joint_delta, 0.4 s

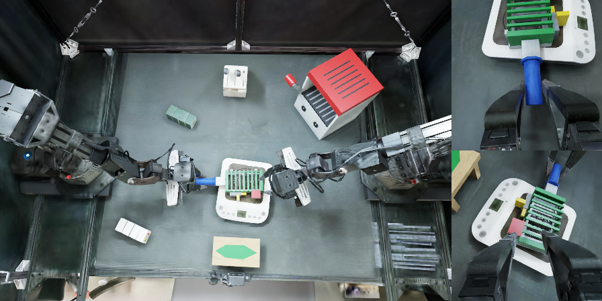R joints 10 -7 50 19 -3 -35, -70 -73 109, -12 74 -66, 92 34 21, 29. L joints -17 2 61 -38 -27 24, -50 103 49, 4 -78 -63, -100 -3 -2, 20. Camera -250 27 990, 30 1 -95, 2 -100 0

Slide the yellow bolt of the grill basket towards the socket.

R454604279543834240498 L499498501498500500480
